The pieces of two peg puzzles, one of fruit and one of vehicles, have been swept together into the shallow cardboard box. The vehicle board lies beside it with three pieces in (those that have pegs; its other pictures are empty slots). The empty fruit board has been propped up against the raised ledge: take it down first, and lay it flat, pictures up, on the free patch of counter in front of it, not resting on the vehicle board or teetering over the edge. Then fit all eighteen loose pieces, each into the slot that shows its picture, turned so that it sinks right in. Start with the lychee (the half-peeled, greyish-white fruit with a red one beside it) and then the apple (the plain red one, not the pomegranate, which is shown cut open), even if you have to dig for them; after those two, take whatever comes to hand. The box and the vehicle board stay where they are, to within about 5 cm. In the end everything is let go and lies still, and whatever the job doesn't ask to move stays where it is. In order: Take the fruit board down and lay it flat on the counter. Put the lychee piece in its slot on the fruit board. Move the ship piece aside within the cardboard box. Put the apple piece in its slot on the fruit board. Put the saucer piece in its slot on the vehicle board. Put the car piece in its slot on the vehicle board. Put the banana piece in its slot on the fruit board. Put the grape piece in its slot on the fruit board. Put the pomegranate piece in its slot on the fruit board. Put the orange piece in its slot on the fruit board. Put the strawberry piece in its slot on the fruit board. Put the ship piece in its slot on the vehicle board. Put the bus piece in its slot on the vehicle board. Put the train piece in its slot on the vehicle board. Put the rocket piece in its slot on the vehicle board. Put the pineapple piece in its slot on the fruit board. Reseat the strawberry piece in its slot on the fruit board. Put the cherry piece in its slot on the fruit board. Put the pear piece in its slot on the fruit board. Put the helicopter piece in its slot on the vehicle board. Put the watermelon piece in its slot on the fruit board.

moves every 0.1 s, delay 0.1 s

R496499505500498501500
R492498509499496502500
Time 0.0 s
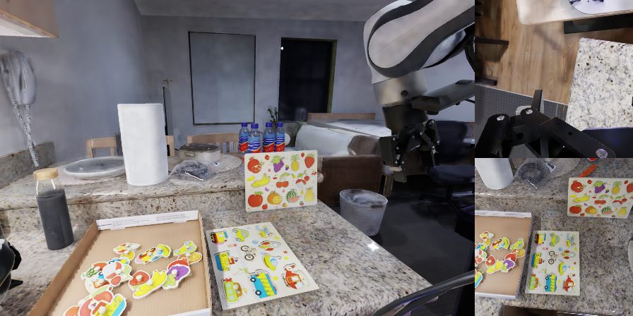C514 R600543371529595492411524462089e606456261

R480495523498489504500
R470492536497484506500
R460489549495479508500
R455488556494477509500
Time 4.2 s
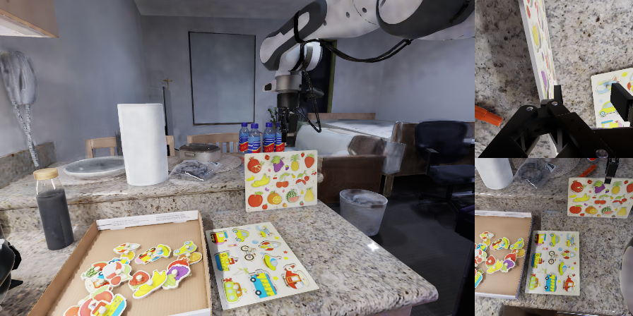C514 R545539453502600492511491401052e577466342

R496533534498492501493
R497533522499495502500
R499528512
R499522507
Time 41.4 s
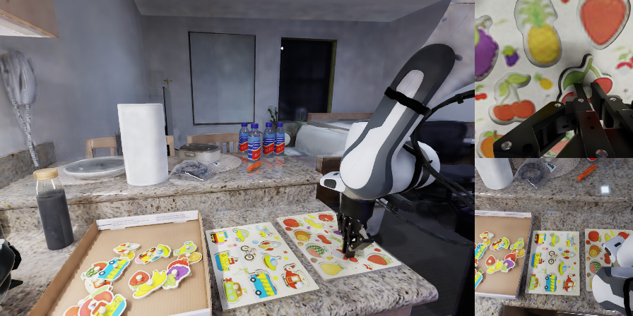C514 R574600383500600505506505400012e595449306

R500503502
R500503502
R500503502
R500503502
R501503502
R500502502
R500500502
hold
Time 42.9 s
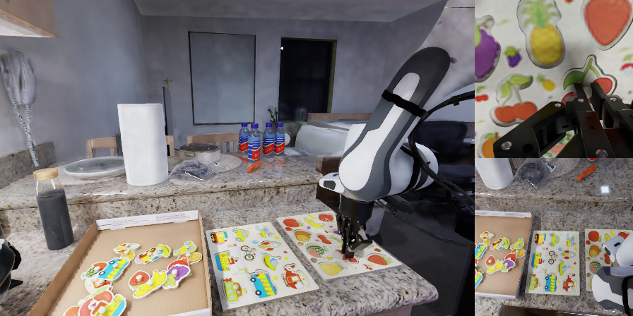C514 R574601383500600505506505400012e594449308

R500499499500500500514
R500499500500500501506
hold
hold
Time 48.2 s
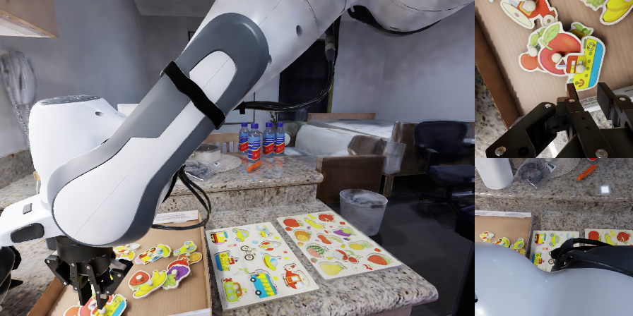C514 R438587334488599512599513489026e549466313

hold
hold
hold
R502502501502500504500
R502505503505500507500
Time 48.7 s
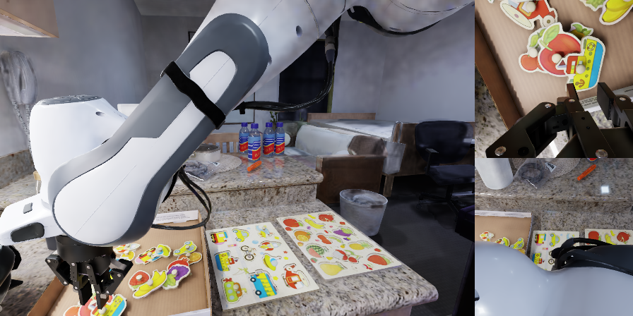C514 R438587334488599512598514489026e549466313

R502513506508499514500
R505520509511499518500
R506524507509499515500
R505525503505499511500
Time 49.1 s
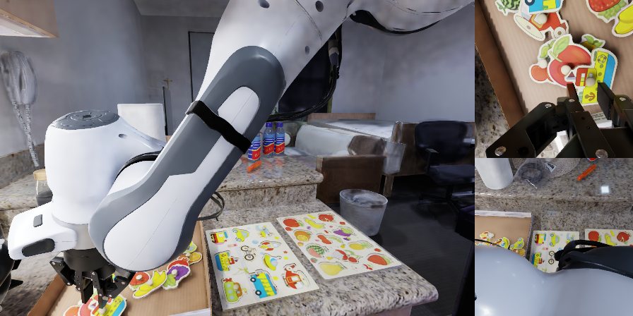C514 R436591338476595521596526491026e548466313

R501519500502499507500
R498513500500500505500
R498507499499500503500
R498502498499499503500
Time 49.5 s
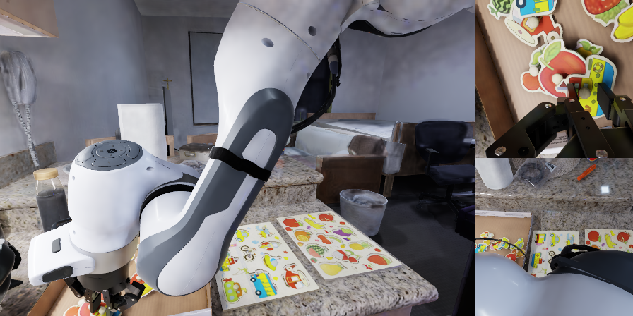C514 R437597339471593524595531492026e546468312

R497499498500499503500
R497498499500499503500
R498498499
R498498499
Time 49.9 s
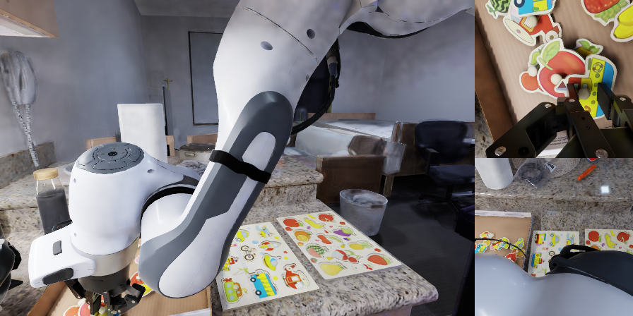C514 R437598338471593524594532492026e545468312

hold
hold
R502501498
R503501499
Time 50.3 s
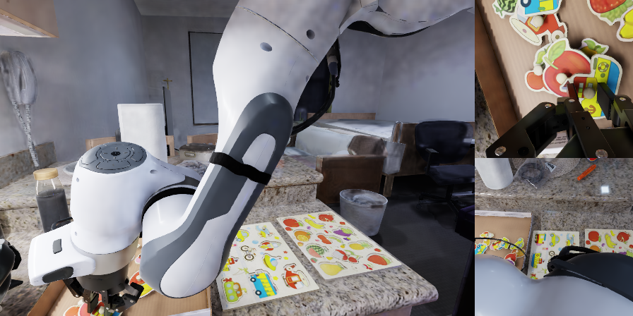C514 R436597338469592524594534493026e545468311

R502501499
hold
hold
hold
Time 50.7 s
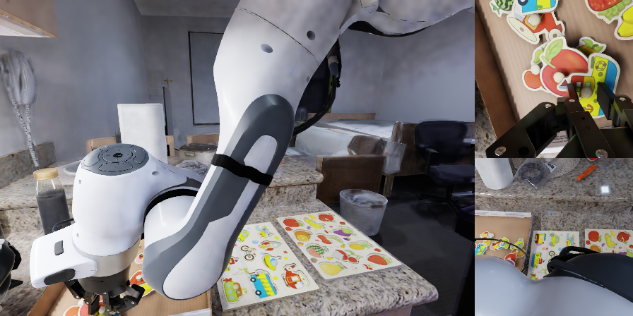C514 R437598338469592524594534493026e545468311

hold
R500499500500500500473
R500499500500500500473
R500499500500500500476
R500499500500500500487
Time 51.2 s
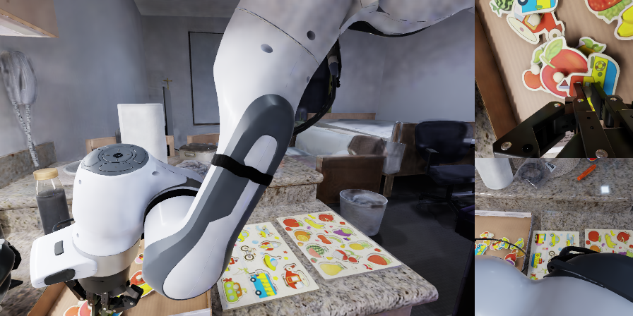C514 R437598338469592524594534493012e545468311

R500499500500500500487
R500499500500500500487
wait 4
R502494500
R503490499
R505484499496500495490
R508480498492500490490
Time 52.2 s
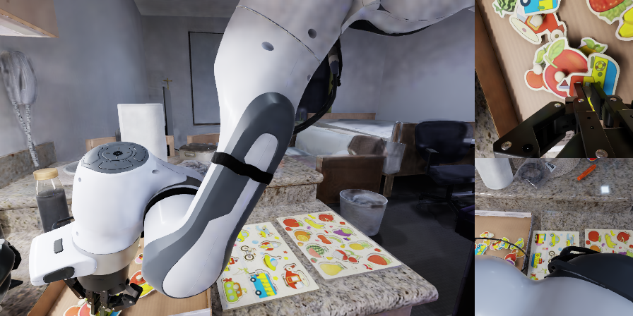C514 R436596338468592524594534492012e546468311

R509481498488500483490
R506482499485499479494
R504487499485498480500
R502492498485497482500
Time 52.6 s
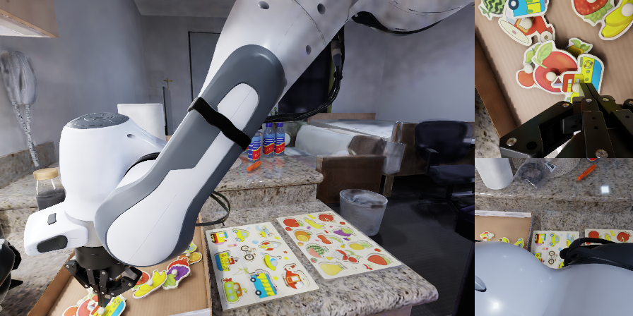C514 R440590338483597515597519487000e549466314

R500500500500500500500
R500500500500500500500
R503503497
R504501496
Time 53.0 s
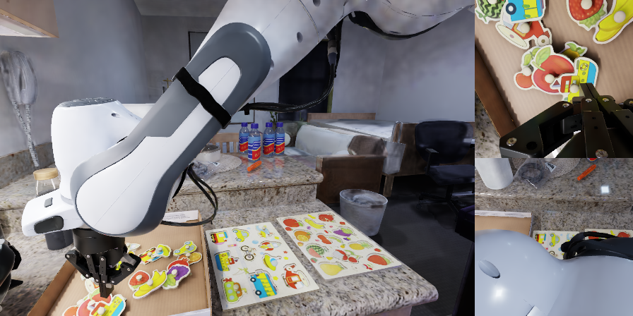C514 R440588339488599511598513487000e550466316

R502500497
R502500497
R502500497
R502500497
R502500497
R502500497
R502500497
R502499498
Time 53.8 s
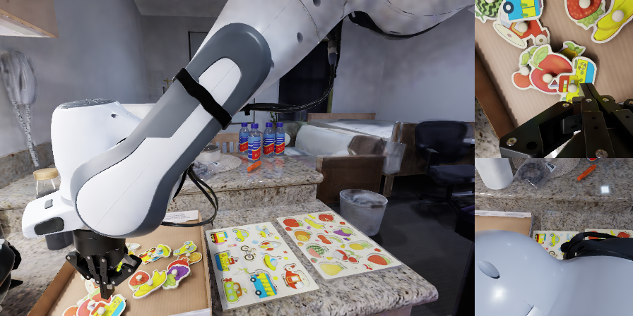C514 R441588339489599511598512487000e550466316

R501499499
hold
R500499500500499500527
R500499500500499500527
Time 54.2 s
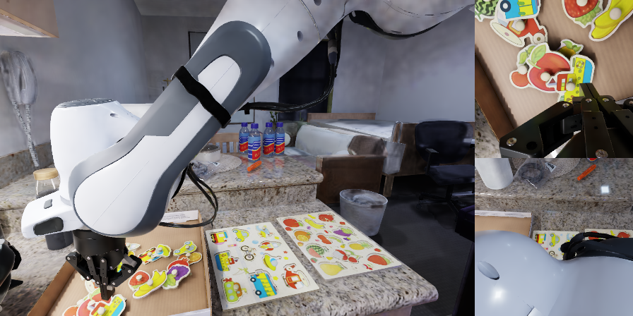C514 R441588339490599511598512486001e550466316

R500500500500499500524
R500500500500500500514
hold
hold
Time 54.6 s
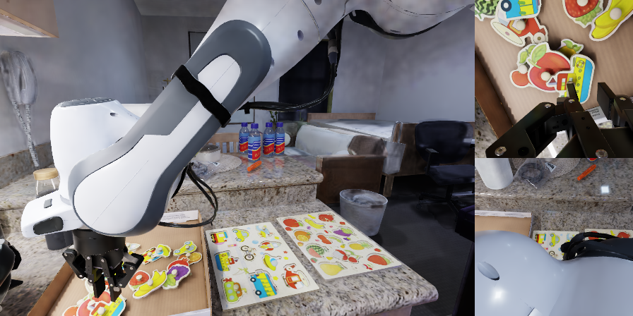C514 R441588339490599511598512486026e550466316

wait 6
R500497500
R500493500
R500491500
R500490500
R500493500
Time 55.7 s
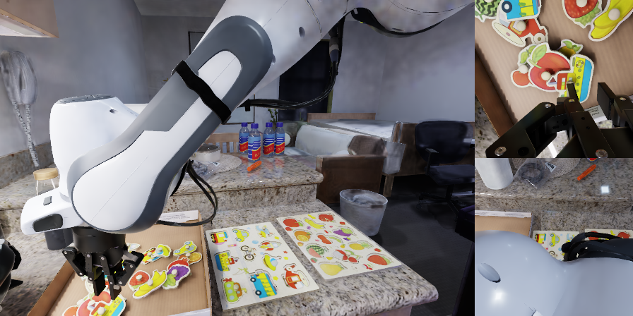C514 R441587339490599511598512486026e550465315

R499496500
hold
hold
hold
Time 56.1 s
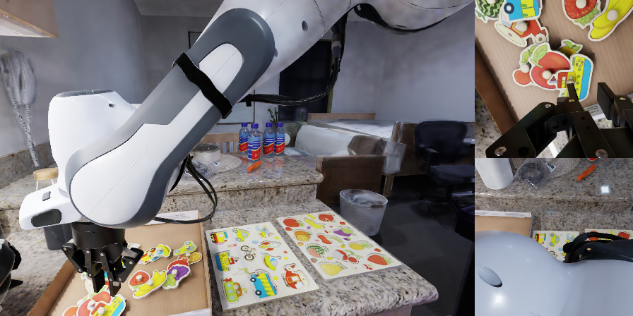C514 R441585339490599511598512486026e551465315

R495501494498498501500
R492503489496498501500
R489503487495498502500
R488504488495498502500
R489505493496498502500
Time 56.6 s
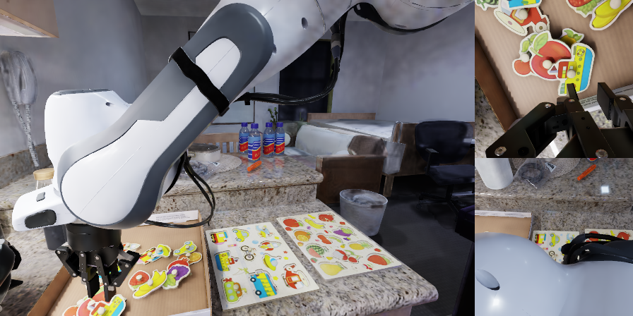C514 R440585335489599508598512487026e551465315

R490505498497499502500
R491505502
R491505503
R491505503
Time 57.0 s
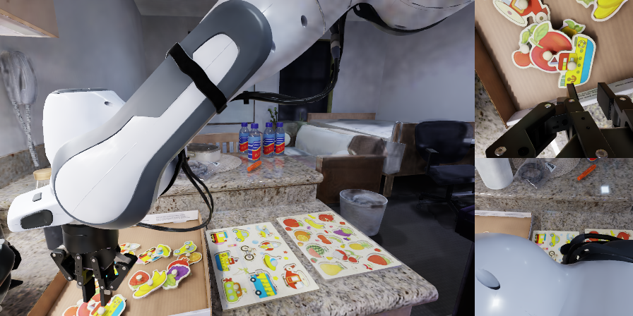C514 R440585333489599506599512488026e551465315

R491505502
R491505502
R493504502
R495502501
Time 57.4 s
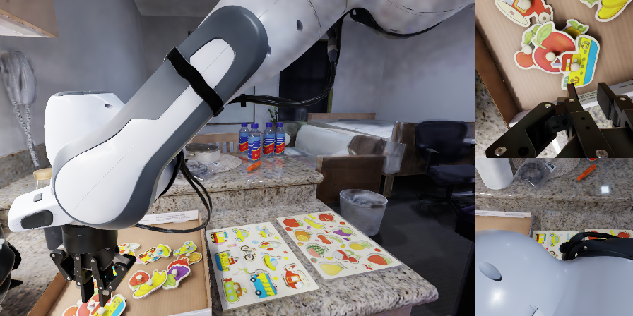C514 R438586334488599505598512488026e550465316

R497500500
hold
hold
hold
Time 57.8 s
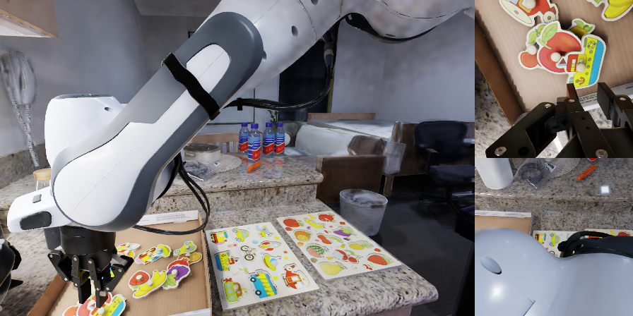C514 R437586334487599504598513488026e549466316

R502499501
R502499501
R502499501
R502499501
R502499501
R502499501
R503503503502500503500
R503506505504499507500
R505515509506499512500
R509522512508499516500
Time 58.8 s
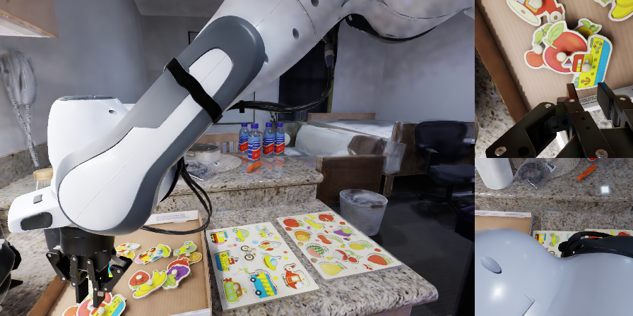C514 R435587335482598505598518489026e549466317

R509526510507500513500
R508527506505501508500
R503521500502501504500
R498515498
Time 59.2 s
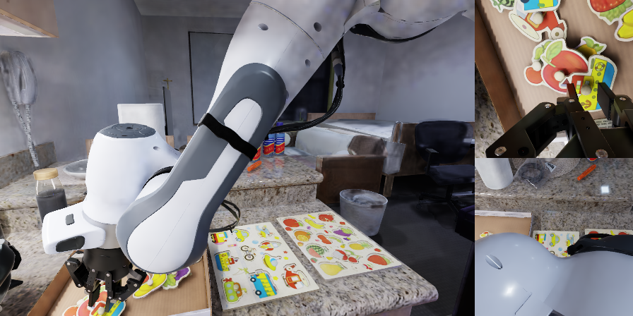C514 R437594339470595511595531493026e549467317

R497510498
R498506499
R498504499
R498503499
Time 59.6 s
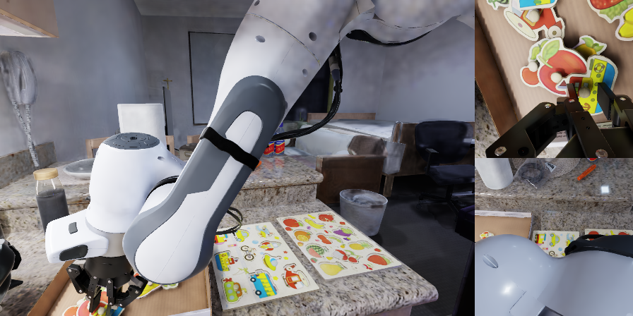C514 R437597338469594511595532493026e548468317

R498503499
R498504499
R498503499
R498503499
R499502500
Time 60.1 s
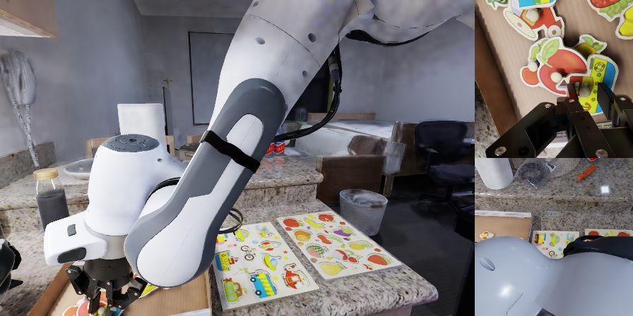C514 R437597338469594512594532492026e547468317

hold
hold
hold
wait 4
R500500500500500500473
